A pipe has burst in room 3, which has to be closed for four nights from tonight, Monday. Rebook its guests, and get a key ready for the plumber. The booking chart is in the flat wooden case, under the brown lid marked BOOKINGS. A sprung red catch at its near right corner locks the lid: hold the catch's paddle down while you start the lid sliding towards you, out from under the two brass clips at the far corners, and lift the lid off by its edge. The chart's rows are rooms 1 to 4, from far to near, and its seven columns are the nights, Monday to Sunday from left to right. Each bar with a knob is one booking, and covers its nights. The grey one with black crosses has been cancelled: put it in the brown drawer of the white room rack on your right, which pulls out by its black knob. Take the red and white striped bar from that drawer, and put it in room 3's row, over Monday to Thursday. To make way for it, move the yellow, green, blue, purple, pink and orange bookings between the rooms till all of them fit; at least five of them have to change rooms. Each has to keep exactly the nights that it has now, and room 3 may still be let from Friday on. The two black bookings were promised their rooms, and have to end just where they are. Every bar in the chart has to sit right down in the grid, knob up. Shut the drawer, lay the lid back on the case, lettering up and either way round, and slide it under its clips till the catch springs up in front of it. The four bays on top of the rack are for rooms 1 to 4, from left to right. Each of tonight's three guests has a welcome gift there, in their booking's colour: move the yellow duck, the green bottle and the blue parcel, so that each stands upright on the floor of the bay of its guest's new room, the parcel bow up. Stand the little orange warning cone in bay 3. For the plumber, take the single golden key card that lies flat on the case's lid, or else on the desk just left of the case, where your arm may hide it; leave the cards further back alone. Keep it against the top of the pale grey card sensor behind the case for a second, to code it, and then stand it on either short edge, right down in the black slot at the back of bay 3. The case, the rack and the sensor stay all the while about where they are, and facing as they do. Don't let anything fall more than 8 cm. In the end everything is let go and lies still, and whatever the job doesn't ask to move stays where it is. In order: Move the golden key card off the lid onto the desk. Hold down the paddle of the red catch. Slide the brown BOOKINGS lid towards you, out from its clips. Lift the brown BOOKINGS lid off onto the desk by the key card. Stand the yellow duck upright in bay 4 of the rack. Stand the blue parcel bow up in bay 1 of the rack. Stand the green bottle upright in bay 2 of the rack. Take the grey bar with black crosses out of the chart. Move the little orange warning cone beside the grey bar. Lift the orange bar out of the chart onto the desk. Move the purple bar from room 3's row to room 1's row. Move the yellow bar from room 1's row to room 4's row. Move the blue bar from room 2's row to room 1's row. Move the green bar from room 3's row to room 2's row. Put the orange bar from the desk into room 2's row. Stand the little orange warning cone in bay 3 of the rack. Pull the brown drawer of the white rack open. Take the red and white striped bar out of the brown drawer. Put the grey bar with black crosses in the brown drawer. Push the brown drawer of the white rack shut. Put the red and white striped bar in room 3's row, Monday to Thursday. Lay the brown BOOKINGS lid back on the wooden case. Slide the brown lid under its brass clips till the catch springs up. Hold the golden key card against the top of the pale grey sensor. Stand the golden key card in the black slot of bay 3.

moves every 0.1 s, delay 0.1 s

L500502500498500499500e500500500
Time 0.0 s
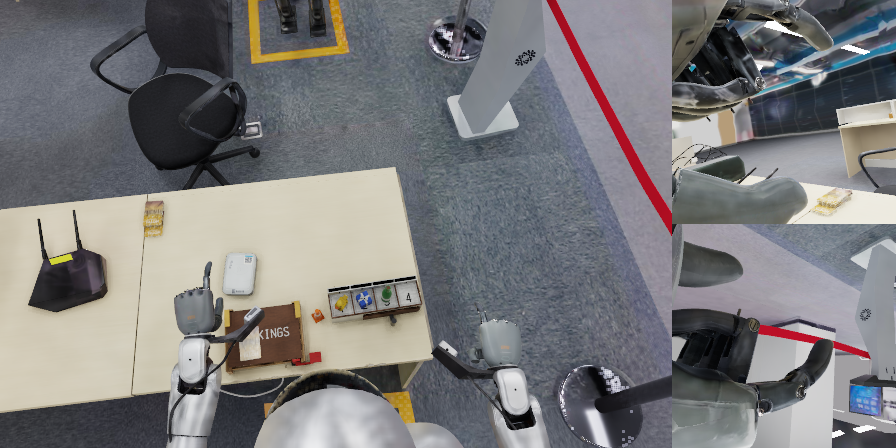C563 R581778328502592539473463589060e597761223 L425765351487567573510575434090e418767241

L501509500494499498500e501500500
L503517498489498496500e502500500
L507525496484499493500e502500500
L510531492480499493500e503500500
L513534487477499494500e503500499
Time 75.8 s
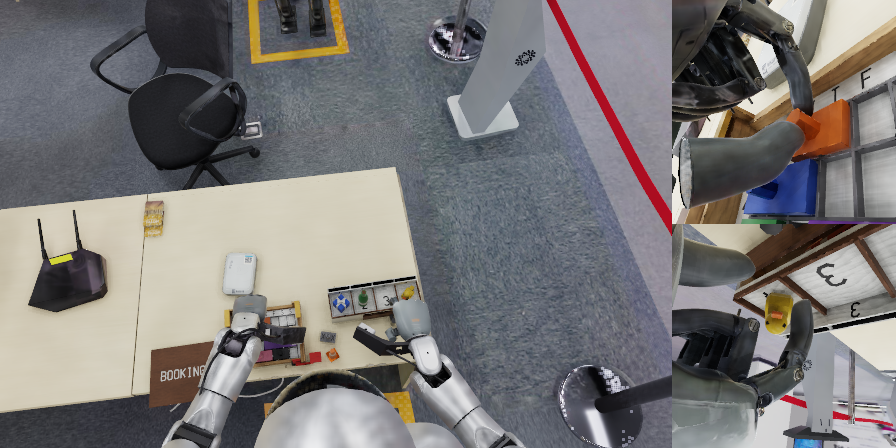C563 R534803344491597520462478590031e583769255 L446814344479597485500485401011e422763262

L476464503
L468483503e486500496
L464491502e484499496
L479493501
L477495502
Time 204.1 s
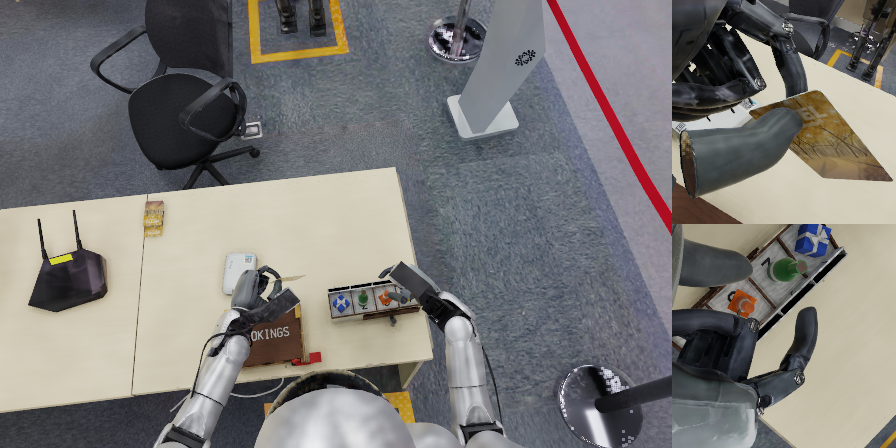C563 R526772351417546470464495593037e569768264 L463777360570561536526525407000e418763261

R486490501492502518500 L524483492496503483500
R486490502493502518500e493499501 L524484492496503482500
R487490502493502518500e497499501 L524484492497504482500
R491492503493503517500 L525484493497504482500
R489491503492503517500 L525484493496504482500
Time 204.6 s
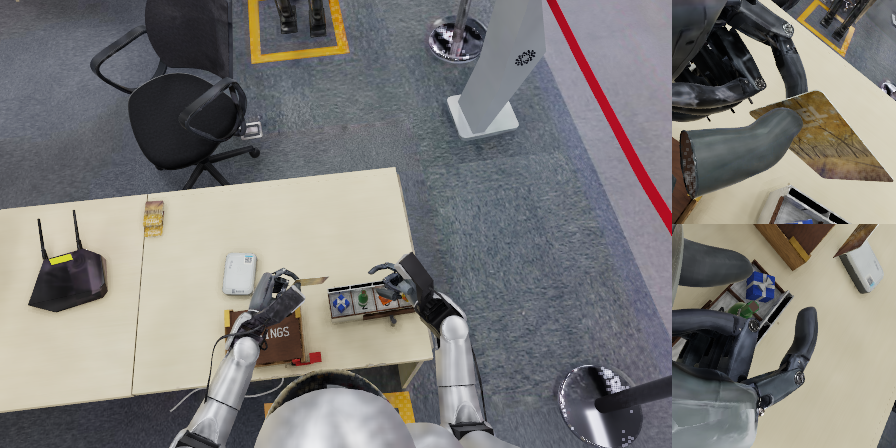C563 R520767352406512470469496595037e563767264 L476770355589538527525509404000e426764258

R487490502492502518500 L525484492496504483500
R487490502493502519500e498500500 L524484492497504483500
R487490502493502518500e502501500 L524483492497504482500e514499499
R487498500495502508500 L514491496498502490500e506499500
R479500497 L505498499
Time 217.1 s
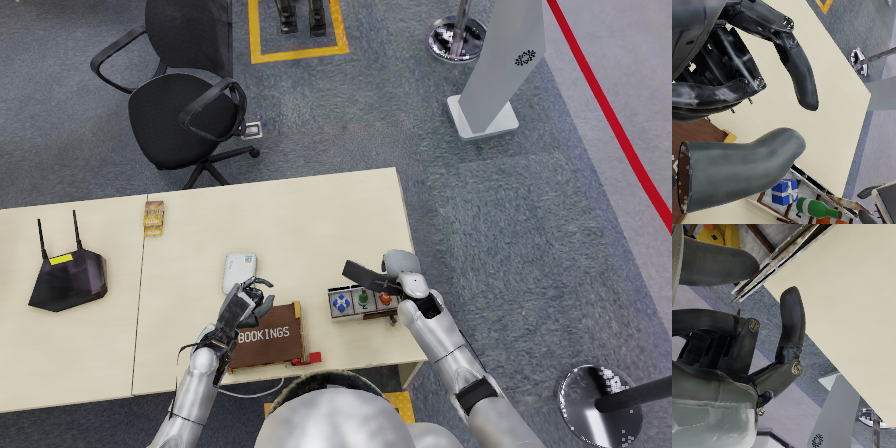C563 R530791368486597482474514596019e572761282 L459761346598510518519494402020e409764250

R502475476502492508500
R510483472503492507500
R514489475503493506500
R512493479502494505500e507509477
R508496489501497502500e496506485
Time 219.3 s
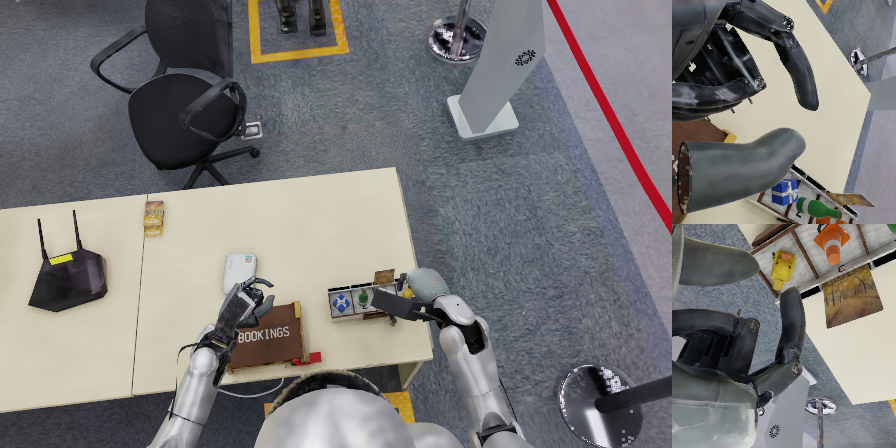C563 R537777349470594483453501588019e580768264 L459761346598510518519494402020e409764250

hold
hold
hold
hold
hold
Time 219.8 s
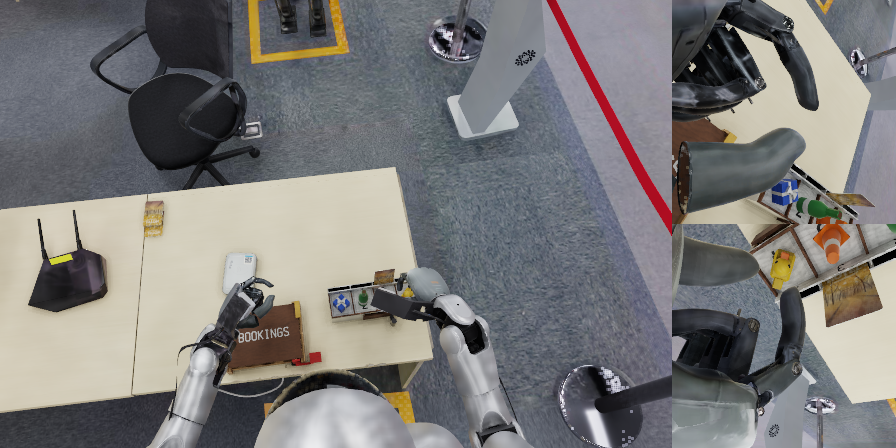C563 R537777349470594484453500588019e580768264 L459761346598510518519494402020e409764250

hold
hold
hold
hold
hold
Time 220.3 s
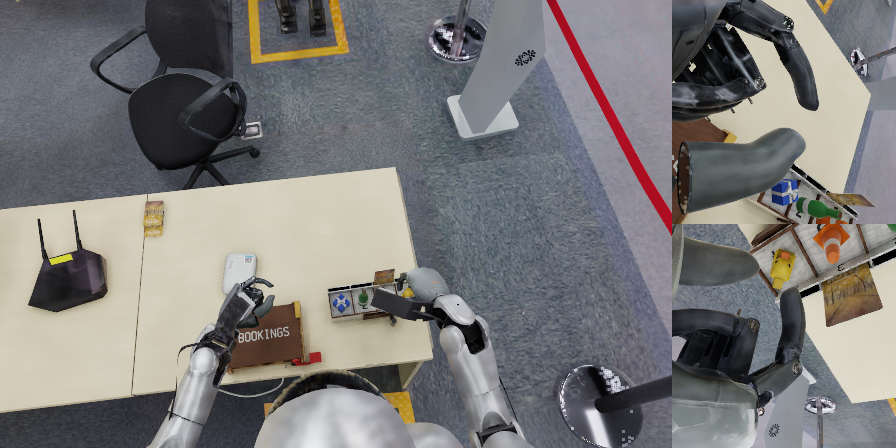C563 R537777349470594484453500588019e580768264 L459761346598510518519494402020e409764250

hold
hold
hold
hold
hold
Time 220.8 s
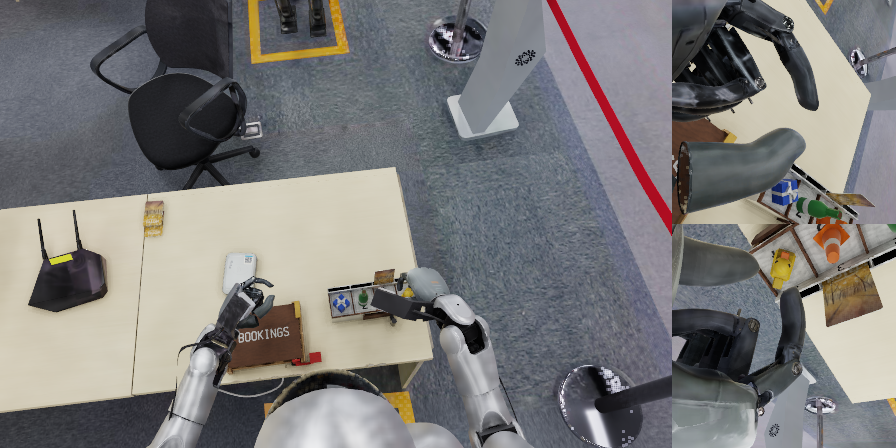C563 R537777349470594484453500588019e580768264 L459761346598510518519494402020e409764250

done
